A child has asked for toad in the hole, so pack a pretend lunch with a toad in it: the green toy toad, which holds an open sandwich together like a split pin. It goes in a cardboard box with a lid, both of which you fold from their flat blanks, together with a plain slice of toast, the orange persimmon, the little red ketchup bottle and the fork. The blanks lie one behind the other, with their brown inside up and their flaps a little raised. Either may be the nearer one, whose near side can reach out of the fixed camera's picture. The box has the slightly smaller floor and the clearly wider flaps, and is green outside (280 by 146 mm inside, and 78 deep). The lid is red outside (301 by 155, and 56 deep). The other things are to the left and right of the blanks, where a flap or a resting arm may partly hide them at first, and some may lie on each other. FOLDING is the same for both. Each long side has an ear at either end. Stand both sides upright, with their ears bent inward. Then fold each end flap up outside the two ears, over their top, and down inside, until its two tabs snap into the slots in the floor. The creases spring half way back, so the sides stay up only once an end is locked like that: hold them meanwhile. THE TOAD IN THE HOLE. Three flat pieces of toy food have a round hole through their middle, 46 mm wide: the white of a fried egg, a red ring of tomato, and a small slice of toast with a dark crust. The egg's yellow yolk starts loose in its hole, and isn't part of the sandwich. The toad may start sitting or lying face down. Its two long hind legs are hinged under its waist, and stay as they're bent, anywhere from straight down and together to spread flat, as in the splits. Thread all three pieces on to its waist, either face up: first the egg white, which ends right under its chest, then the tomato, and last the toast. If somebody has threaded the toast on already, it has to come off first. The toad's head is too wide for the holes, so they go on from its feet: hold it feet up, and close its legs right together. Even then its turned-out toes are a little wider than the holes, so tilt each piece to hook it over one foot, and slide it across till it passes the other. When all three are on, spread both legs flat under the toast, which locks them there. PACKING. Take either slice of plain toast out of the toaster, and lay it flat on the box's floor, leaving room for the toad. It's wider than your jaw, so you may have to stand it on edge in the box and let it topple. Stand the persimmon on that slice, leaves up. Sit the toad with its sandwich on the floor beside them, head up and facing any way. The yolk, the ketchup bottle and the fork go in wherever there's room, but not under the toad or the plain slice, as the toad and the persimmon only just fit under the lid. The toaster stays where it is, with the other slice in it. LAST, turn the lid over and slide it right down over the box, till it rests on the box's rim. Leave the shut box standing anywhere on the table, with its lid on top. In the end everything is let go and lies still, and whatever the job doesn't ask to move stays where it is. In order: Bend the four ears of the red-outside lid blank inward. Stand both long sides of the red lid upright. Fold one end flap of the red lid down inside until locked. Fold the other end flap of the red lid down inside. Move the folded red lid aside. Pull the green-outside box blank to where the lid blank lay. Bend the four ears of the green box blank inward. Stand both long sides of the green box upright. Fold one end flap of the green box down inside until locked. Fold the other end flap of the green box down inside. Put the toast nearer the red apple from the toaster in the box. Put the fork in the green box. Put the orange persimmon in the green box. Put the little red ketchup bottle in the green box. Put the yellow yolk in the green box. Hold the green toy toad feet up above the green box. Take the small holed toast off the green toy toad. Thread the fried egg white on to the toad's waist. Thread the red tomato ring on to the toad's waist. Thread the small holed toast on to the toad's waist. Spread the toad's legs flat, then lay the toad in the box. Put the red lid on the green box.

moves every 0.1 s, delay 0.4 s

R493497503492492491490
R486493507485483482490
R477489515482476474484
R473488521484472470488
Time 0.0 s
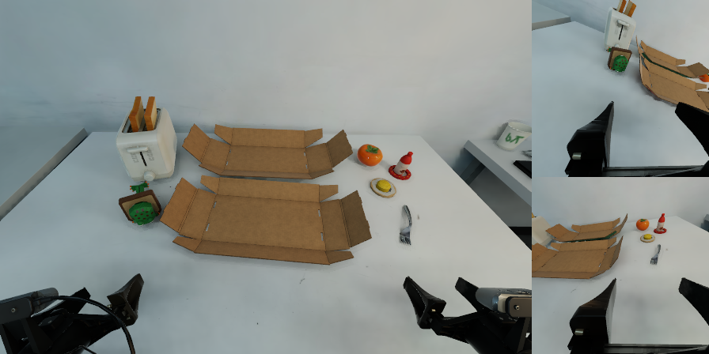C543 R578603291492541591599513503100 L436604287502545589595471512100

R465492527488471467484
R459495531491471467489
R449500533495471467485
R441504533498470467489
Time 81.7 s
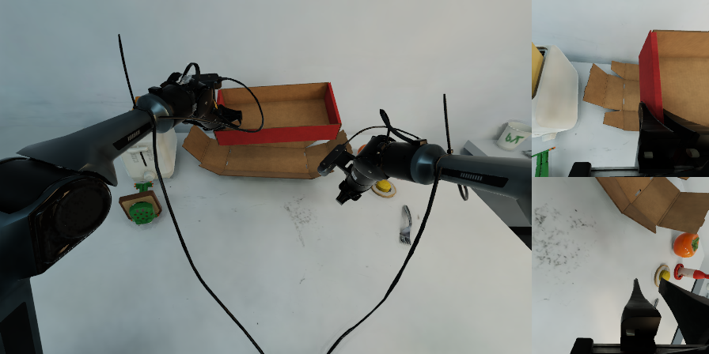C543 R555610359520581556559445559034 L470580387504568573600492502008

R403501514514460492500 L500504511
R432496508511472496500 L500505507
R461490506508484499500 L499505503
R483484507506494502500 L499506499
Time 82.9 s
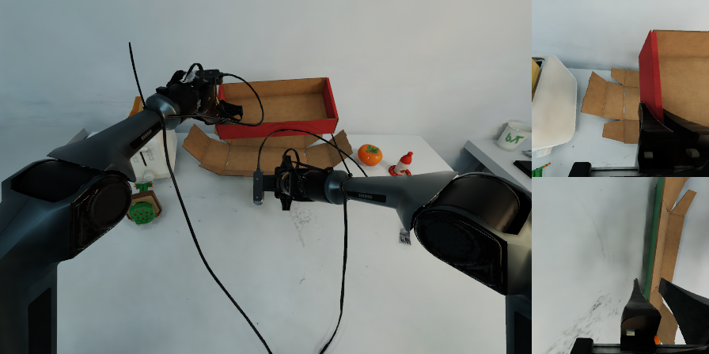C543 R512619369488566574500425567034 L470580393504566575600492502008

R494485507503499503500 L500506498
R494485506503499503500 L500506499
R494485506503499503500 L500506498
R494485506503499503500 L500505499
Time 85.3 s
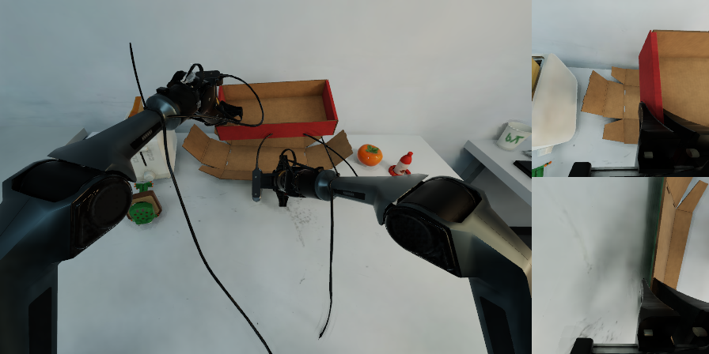C543 R511624377488566574500425567009 L470581393504567574600492502008

R496497502
R496499500
R496499501
R496494496496499502497
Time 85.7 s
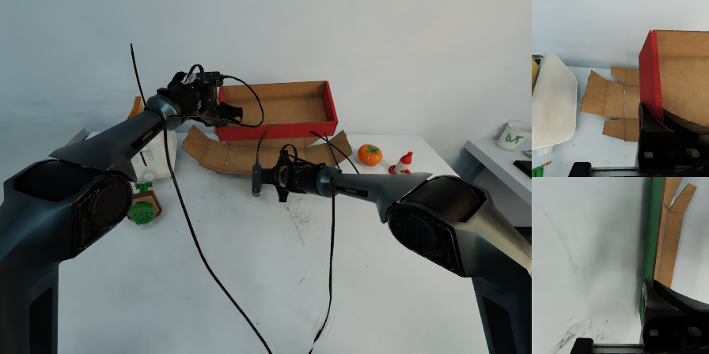C543 R511621379488564576500423564004 L470581393504567574600492502008

R497489492493499502498
R498485488490499502498
R500482487489500503498
R500483489487501502498
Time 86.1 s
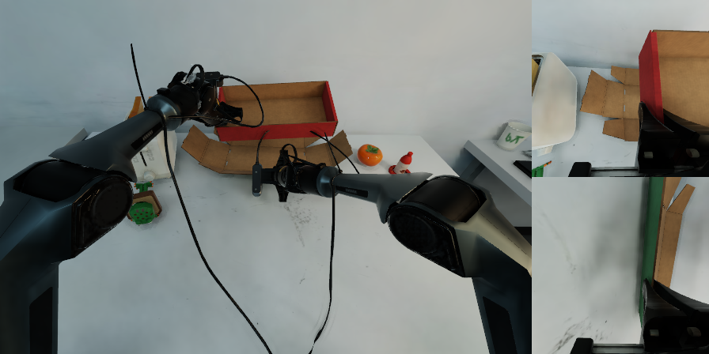C543 R511621378487564576500424565004 L470581393504567574600492502008

R500485491486501502498
R501486493484501502498
R502487494484500502499
R503488494483500502499
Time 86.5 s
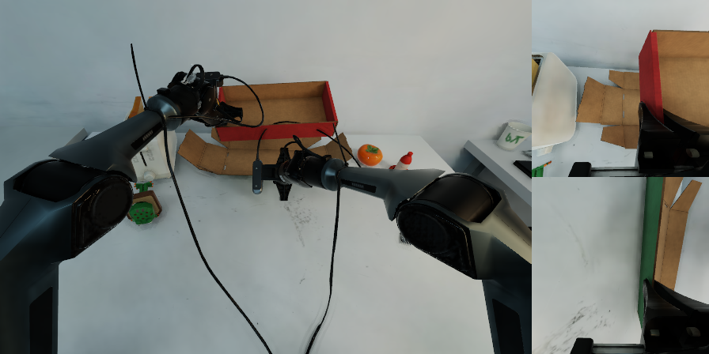C543 R510618373485575565500434575003 L470581393504567574600492502008

R503489493483500502499
R503491482488500501499
R503493470494500501499
R503494461
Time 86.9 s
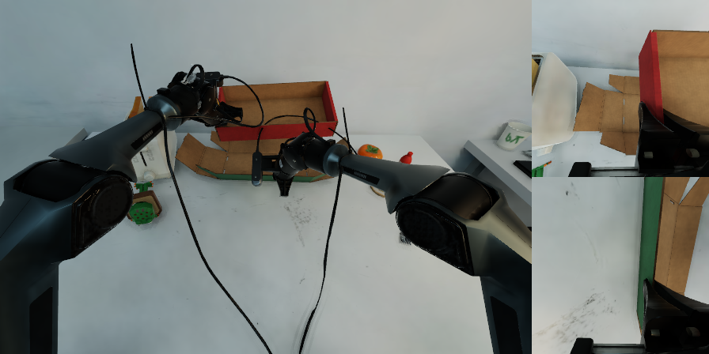C543 R511616371486584552501448585003 L470581393504567574600492502008

R502494458
R499494458501499501499
R498494459
R499494459
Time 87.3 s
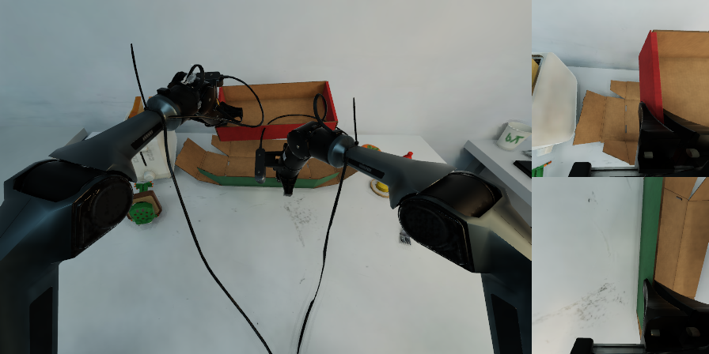C543 R513615363486589543502457590003 L470581393504567574600492502008

R499494459
R500495459502499502499
R500495460
R500495460
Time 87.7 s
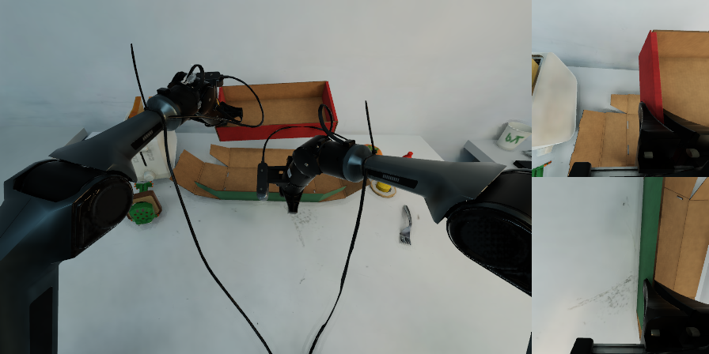C543 R514615349486590542501458591003 L470581393504567574600492502008

R499495460
R499495459501499501499
R499495459
R500495459
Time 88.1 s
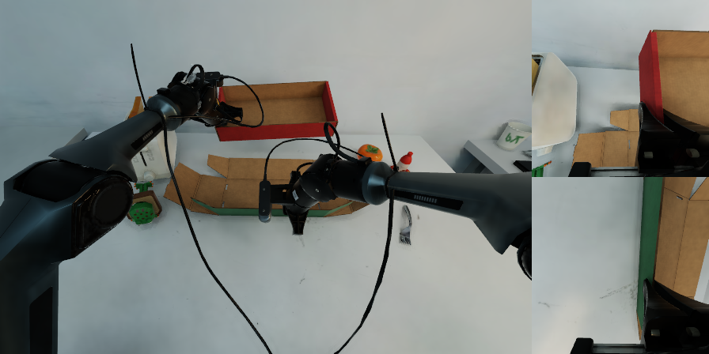C543 R515615335485589542500457590003 L470581393504567574600492502008

R500495460
R500495460
R500495460
R500495459
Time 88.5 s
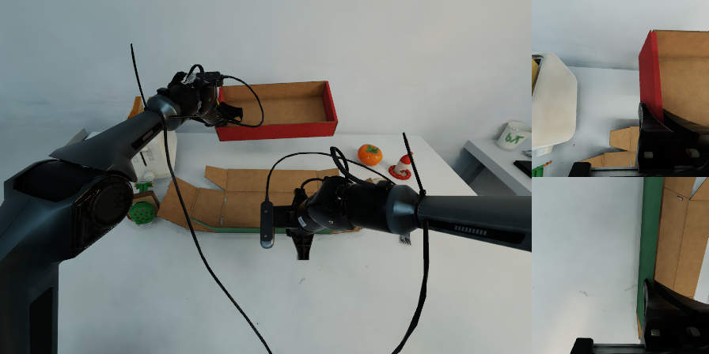C543 R516615319485589542500457590003 L470581393504567574600492502008

R500495459501499502499
R499495474501500502540
R499494488501501502540
R497492499502501503537
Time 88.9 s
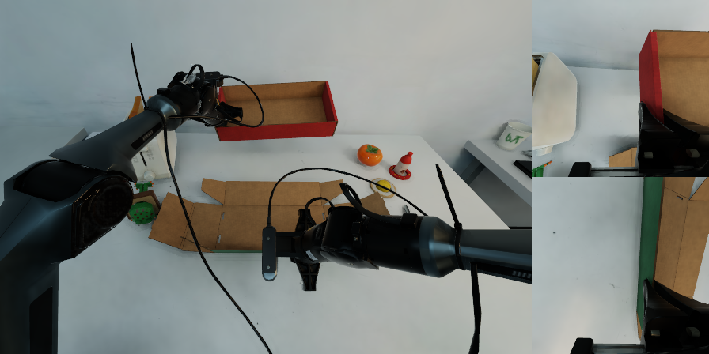C543 R517615305484589543498456590003 L470581393504567574600492502008

R495489503503500503518
R494489504503500503506
R494489504502500503500
R494489504502500503500
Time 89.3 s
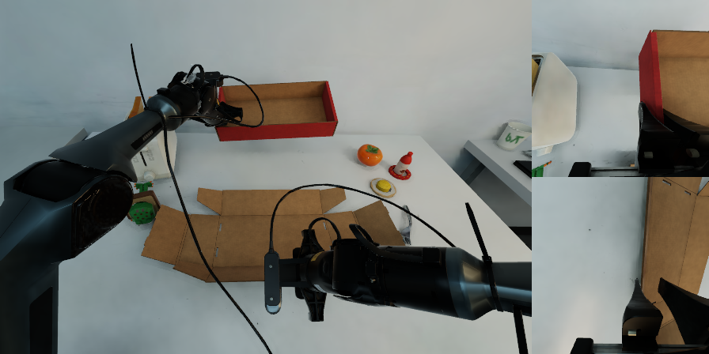C543 R519616299486590542498458591047 L470581393504567574600492502008

R494489504502500503500
R497472495502500504500
R500454487502500504500
R511445482502500504500
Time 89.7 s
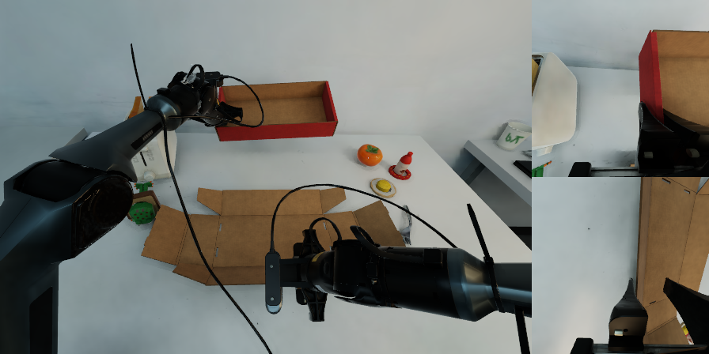C543 R519616299486590542498458590050 L470581393504567574600492502008

R520446482502500503500
R515463489502499503500
R506478495501499503500
R497487499501499503500
R496490501501499503500
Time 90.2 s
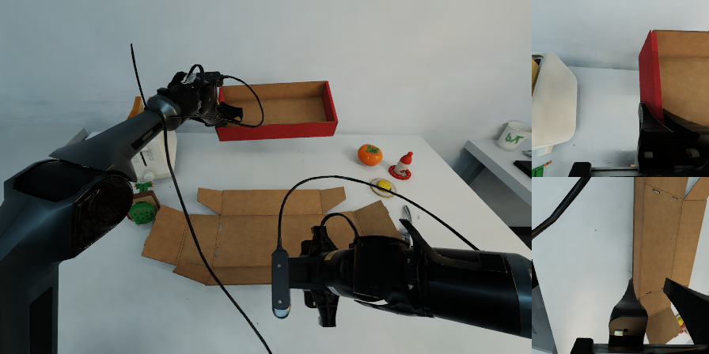C543 R524603293486589543499457590050 L470581393504567574600492502008

R495490501502500503500
R495489502502499503500
R495489502502500503500
R496489502502500503500
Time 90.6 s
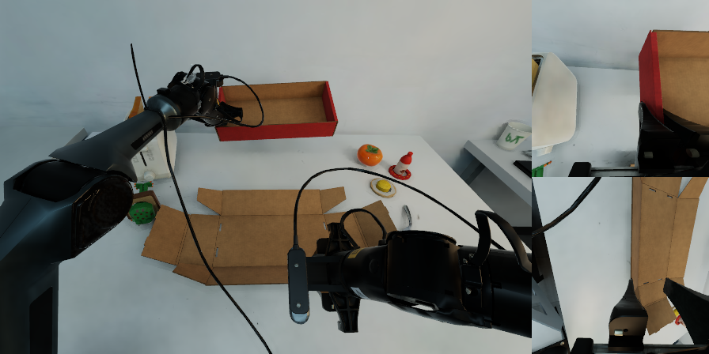C543 R526601292486589542499457590050 L470581393504567574600492502008

R495489502502500503500
R495489503502499503500
R495489503502499504500
R494489503502500504500
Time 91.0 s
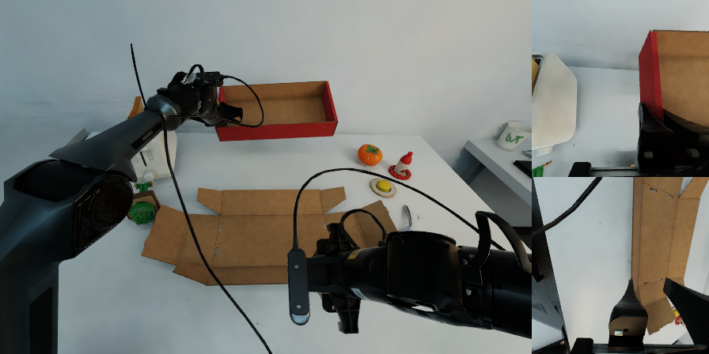C543 R526601292486590542498457590050 L470581393504567574600492502008

R494489503502500504500
R494489503502500504500 L500515500497500500492
R494489503502499504500 L500531501495500500492
R494489503502499504500 L500535502494500500492
R494489503502499504500 L501542502492501500492
R494489502502500504500 L501544503492501500492
R494489502502500504500 L501537502493501500492
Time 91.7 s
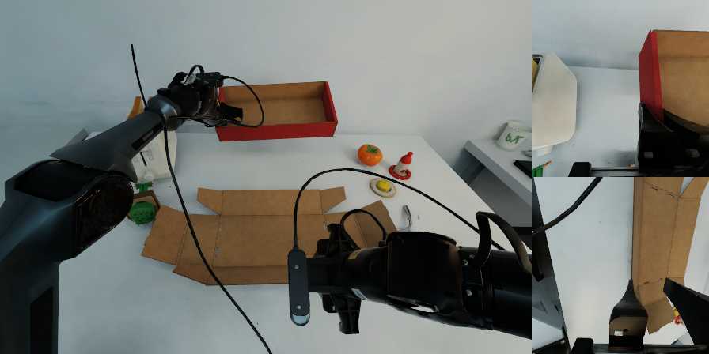C543 R526601292486590542498457590050 L470585393503569572600493502008

R494489503502500504500 L501537502493501500492
R494489503502499504500 L501538502493501500492
R494489503502499504500 L501533502494501500492
R494489503502500504500 L501536501492501501492
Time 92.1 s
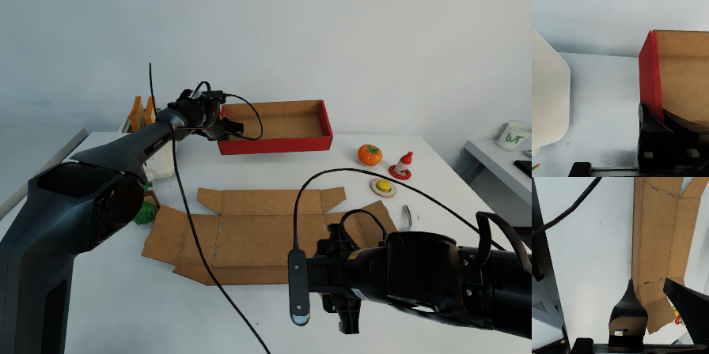C543 R526601292486590542498457590050 L470598393504575566600493503008

R494489503502500504500 L501539501490501503492
R494489503502500504500 L500542500489501504492
R494489503502499504500 L500531498491501503492
R494489503502499504500 L500523497495501503492
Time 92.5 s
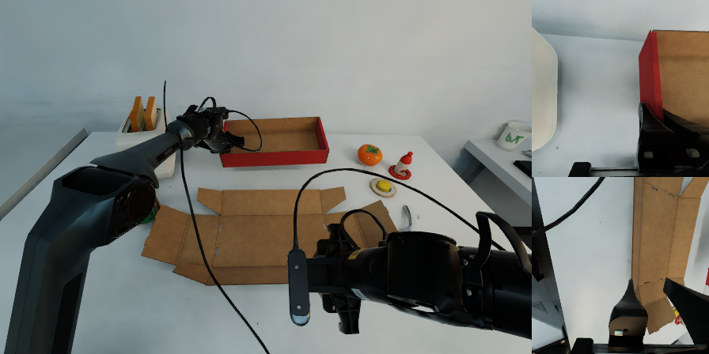C543 R526601292486590542498457590050 L470610394504580560600493502008

R494489503502499504500 L500516499498500504492
R494489503502500504500 L500508500500500503522
R494489502502500504500 L499504501501500503522
R494489502502500504500 L500501501501500502516
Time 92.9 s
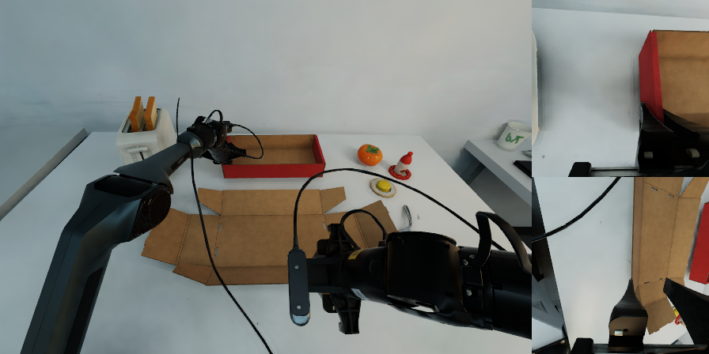C543 R526601292486590542498457590050 L470622394502586551600497502008

R494489503502499504500 L501501500
R494489503502499504500 L502501500
R495489503502500504500 L502501500
R494489503502500504500 L502501500
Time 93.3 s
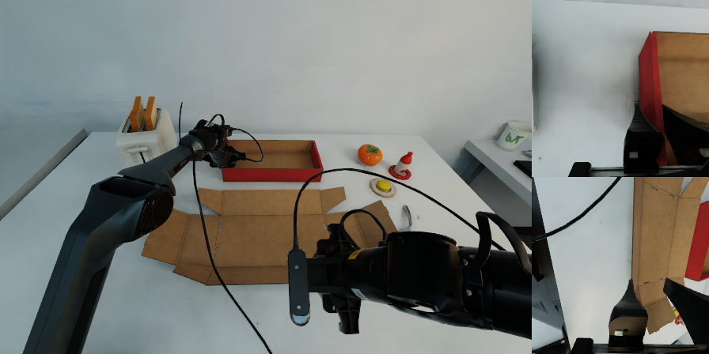C543 R526601292486590542498457590050 L469623394500586551600498503029

R494489503502500504500 L502491499
R494489503502499504500 L502480499500501504500
R494489503502499504500 L501459497503501503500
R494489503502499504500 L501443496505501502500
R494489502502500504500 L501457496504502502500
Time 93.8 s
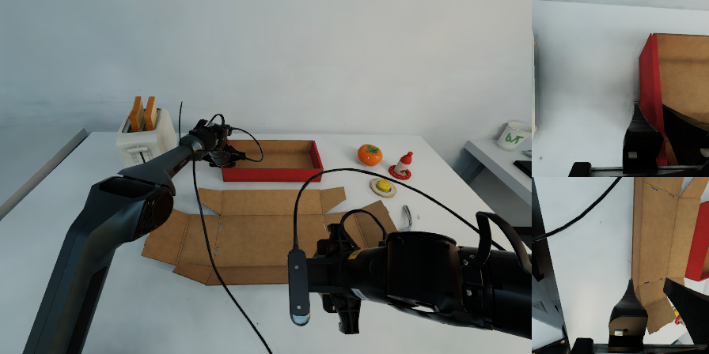C543 R526601292486590542498457590050 L469623394500586551600498504029

R494489502502500504500 L500473497503502502500
R494489503502500504500 L501490497
R494489503502499504500 L501500496
R495489503502499504500 L501502496499501503500
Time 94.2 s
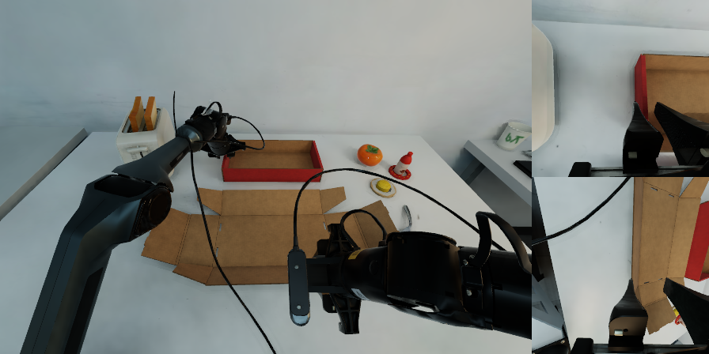C543 R526601292486590542498457590050 L469609395499584555600498504029

R494489503502499504500 L501502496499501503500
R494489503502500504500 L501502496499501502500
R494489502502500504500 L501502496499501502500
R494489502502500504500 L501501497499501502500
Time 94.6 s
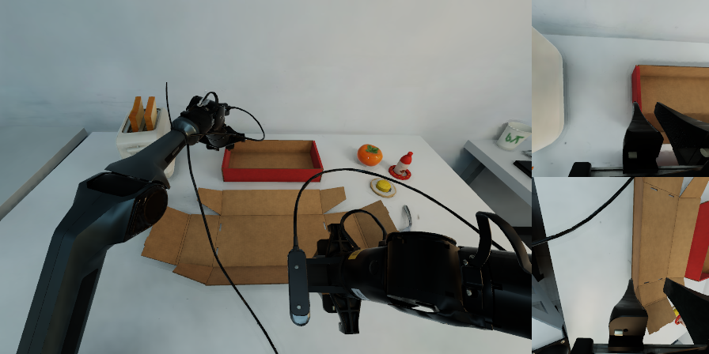C543 R526601292486590542498457590050 L469606395500583556600498504029

R494490503502499504500 L501500497
R495489503502500504500 L501500497
R495489503502500504500 L501500497
R494489503502499504500 L501500497
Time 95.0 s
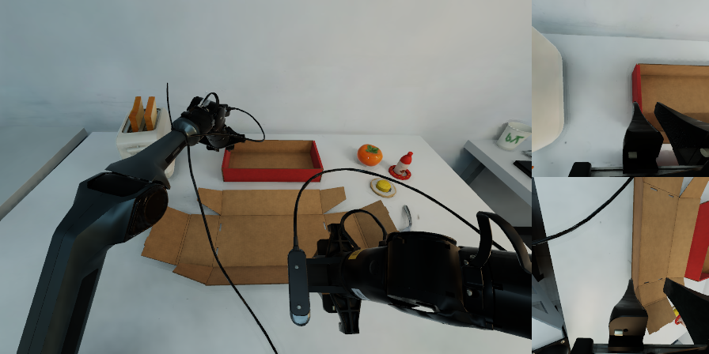C543 R526601292486590542498457590050 L469606395499583556600498504029

R494489503502499504500 L501500497
R494490503502499504500 L501500497
R494489502502500504500 L501500498
R494489502502500504500
R494489502502500504500
R494489503502500504500
R494489503502500504500
R502496515494511504500 L491501488495503499500
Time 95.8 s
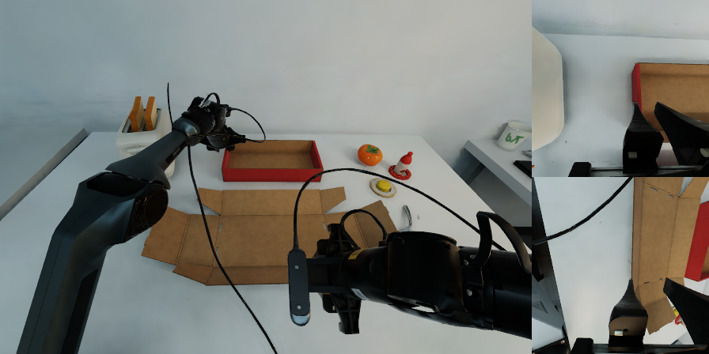C543 R526601292486590542498457590050 L470606394499583556600499503029

R510503526485523505500 L484503477490505498500
R515507535479532507500 L479504469488507496505
R515508538477534509500 L477504466488506493505
R515506541477534514500 L479504464489506492505
R515504544478533517500 L482502464490506491500
R516500549481533521500 L486500465492505490500
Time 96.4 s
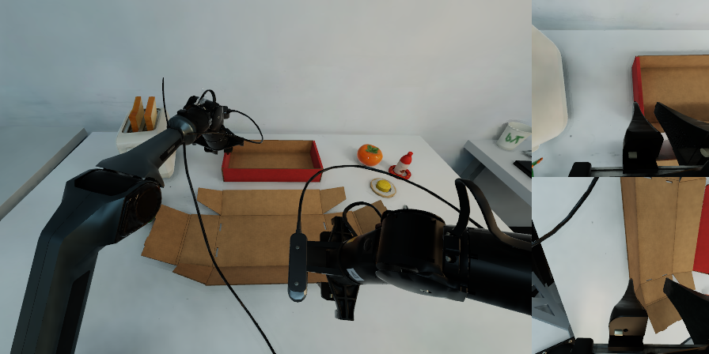C543 R529604298492594532518470594050 L467607388502587549600499498031

R517497553484532522500 L487499465493505489500
R523493559487532525500 L489499464494504489505
R528491563490532527500 L490498464495504489505
R537487567495532529496 L493497464496503488500
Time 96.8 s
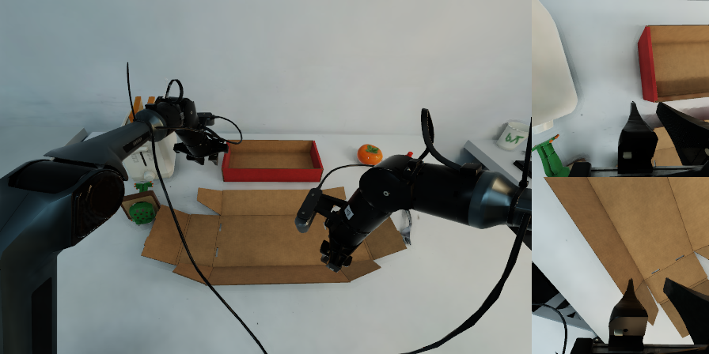C543 R536608312486599509557500582050 L460607375512592537599490492035

R545484569499531529500 L493496464497503488500
R554480567503530528500 L495496464498502488500
R559478565506528527500 L496496464499502488500
R541480544506518518500 L498497478500500491500
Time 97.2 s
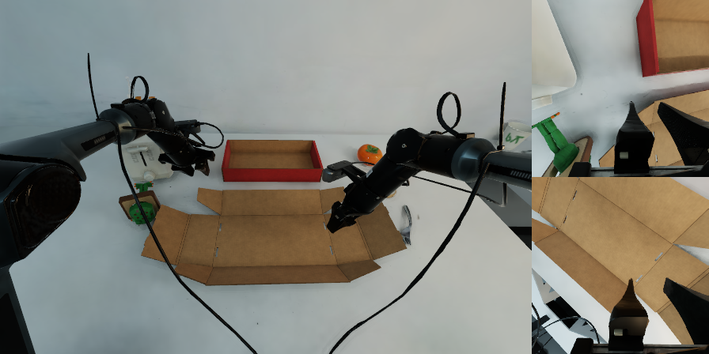C543 R546609331463593503580530552049 L456606362524593529597479488040

R520484524506508509500 L499498491501499494500
R504487510505501503500 L500499501501499497500
R498488506504499501500 L500499503
R498489506504499501500 L499499503
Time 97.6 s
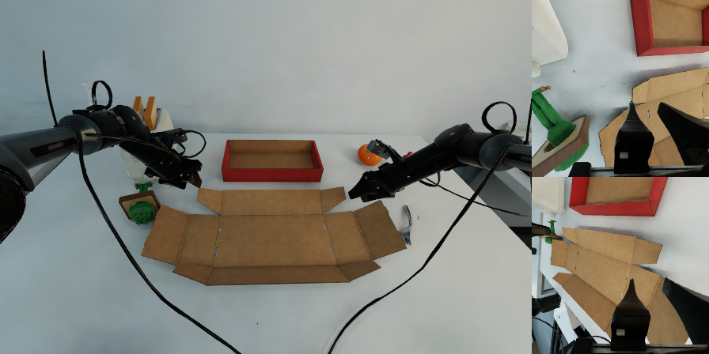C543 R566606351442579521581554523047 L454604349536590525593467485040

R499489506504499500500 L499499503
R499489506504499500500 L499500503
R499489506504499500500 L499500503
R499489506504499500500 L500499503
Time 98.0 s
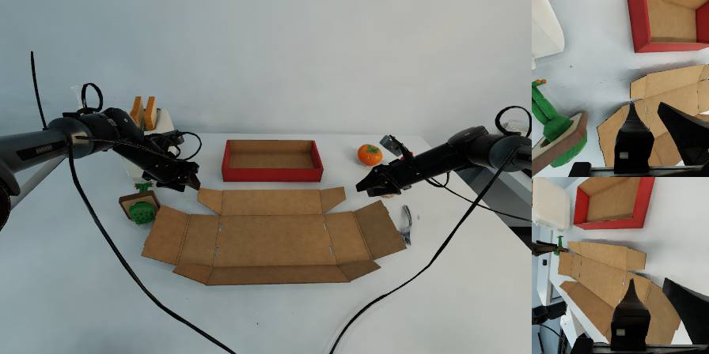C543 R566606351441578521580555522047 L454604349536590525593467485040

R499489506504499500500 L500500503
R500491505503499500500 L500500503
R500493503 L500500503
R500495501 L500500503
R499497501 L499499503
R499497501 L499500503
R500497501 L499500502
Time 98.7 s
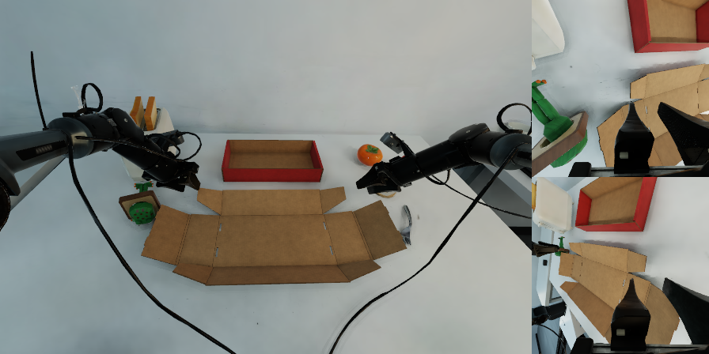C543 R566604353440577523580555524047 L454604349536590525593467485040

R500497501 L500500502
R500497501 L500500502
R500497501 L500500502
R500497501 L500500502
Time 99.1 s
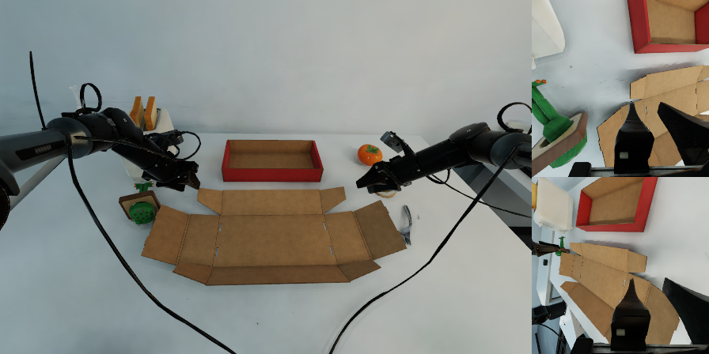C543 R566604353440577523580555524047 L454604349537589526593466485040

R500498500 L500500502
hold
hold
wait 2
R497511512497498500500 L498509506497495507500
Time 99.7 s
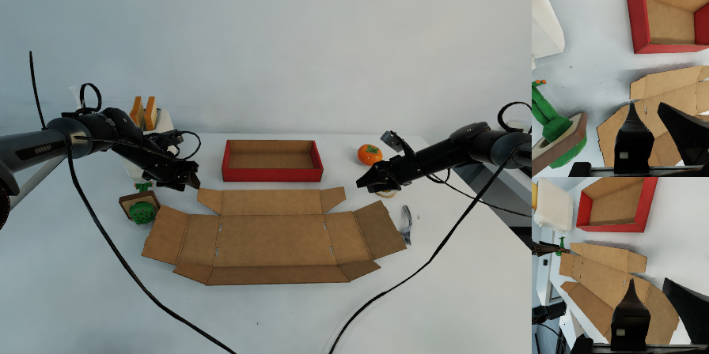C543 R566604353440577523580555524047 L455604349537589526593466486040

R494523524494496500500 L496516511493490514500
R487531522494497500500 L499525512494490513500
R483534512494499500500 L504530509496495509500
R481531505497500499500 L507531507498499504500
R482528507 L508530507
R487523507 L507524505
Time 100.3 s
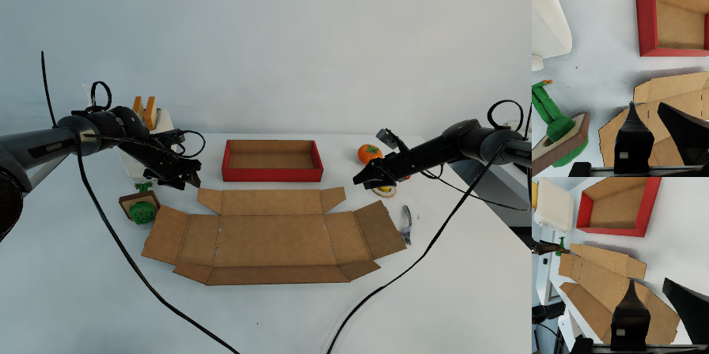C543 R563609359439577518578556526047 L454608353526593525597475496040

R491520505 L505519502
R493510501499502500494 L510504496
R492501498499501500494 L515492492
R490496496499501500485 L523486489499500501492
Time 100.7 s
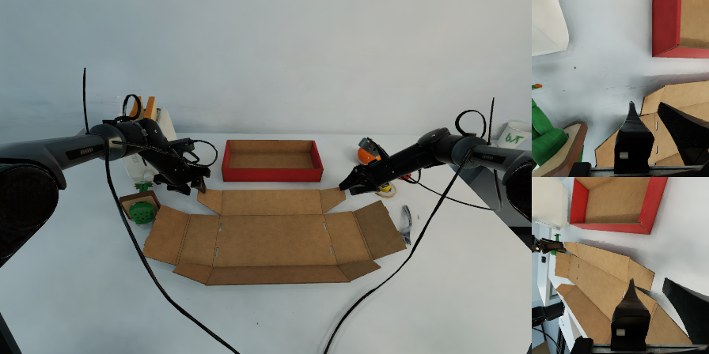C543 R557615360439578517579556526047 L455616356524594524597476497040

R487492496499502499485 L527481488499501501492
R488492496499502499485 L527483490499501501485
R488494497499502499485 L526487492499501501485
R494498498500501499485 L517492494499501501485
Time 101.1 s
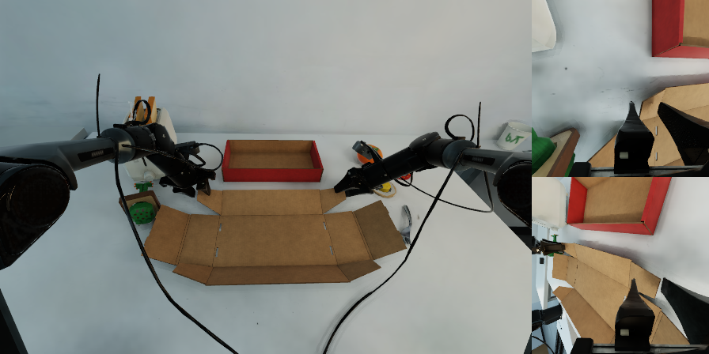C543 R554615359439577516578556526033 L461615355524594524597476497035

R498501499500501499489 L509495495499501501487
R499503500499501499492 L504497496499501501489
R499503500499501499494 L503498496499501501493
R499502499 L501499496499500501495
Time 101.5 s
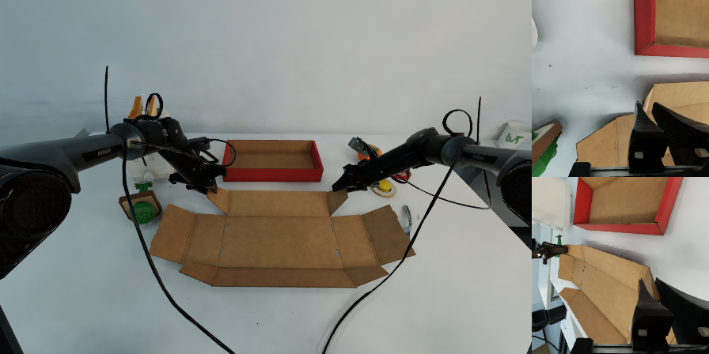C543 R551613359439577517578557525013 L467612354524594524597476497016

R499503499 L499500496
R499503499 L499501497
R500502499 L498501497
R499502499 L498501497
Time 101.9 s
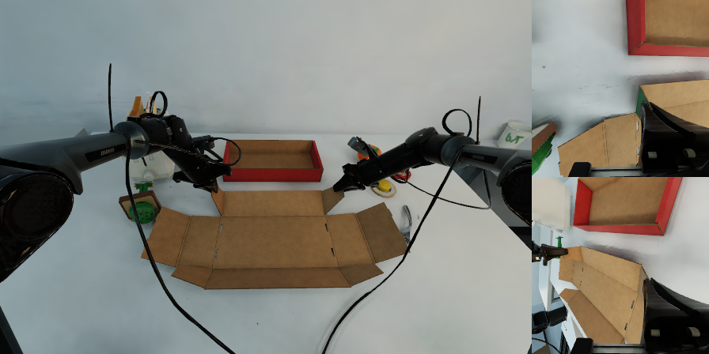C543 R551613359439577517579557524003 L469611354524594524597476494002

R496501498500503490499 L500500497499497505498
R492499497501507480499 L502500496498496509498
R489497497501510473499 L502500497498494511498
R489497497501511471499 L503500497498493512498
R490498496503512470499 L504500496501493512498
R490498496506512470499 L505499495504493512498
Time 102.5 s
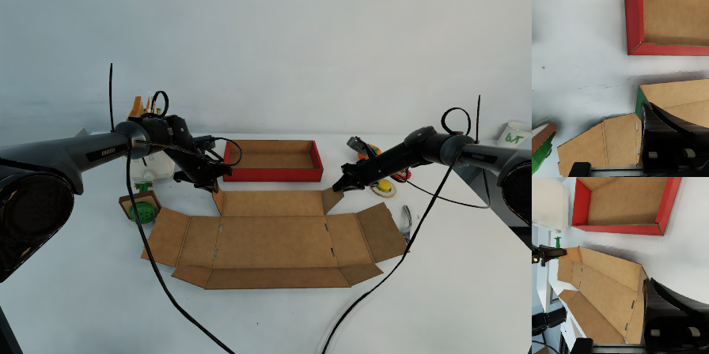C543 R550612358446582519583551522003 L469611353521595524598480496002

R489497496508512471499 L506498496506493512498
R489497495508512471499 L505498495506493512498
R492496489517510479499 L505497489515492509498
R494494484525507486499 L505495482523492507498
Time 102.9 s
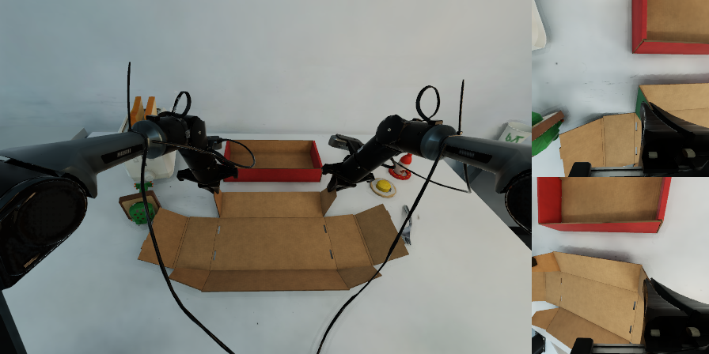C543 R545611356477594525597521511003 L470611352506597525600493500002

R497496483528503494499 L503496480527494503498
R498498485527500498499 L502498481526495501498
R499499486525499500499 L501500482524497499498
R499500486523498500499 L500500483523497498498
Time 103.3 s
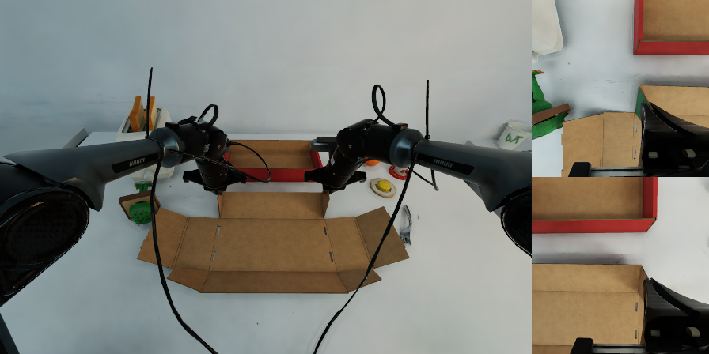C543 R542609351506590543600494498003 L473609348492590542600506505002

R499501491516498500540 L500501488515497498540
R499502496508498500540 L500502494508497498540
R497501500503498500532 L500500497503499499531
R496500501501498500512 L501499499502501501511
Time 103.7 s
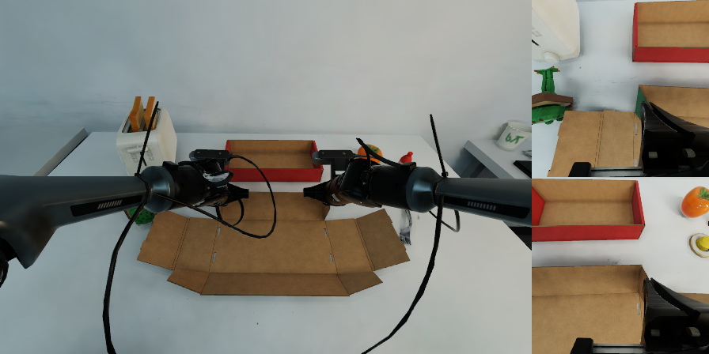C543 R542608346508576564600494495003 L473608343490577563599507508002

R497500501 L501499499
R497500501 L501499498
R496500501 L501499498
R496500501 L501499498
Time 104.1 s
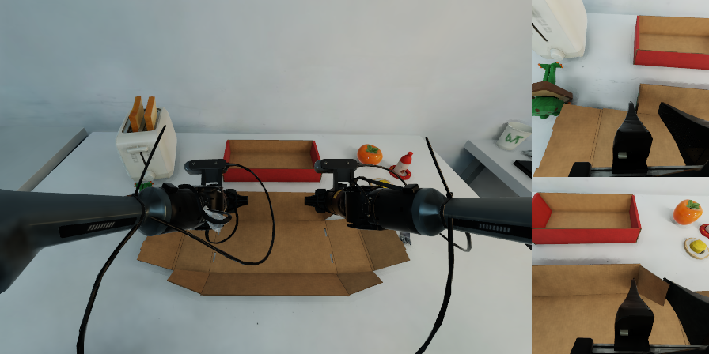C543 R543608345508572569600493495044 L473609342489573567599503512044

R500484489 L498483486
R505467476 L495466473
R513471461495501508500 L488469459495499494500
R522486452488505514500 L480483449489495486500
R526500447483508519500 L476497444484492481500
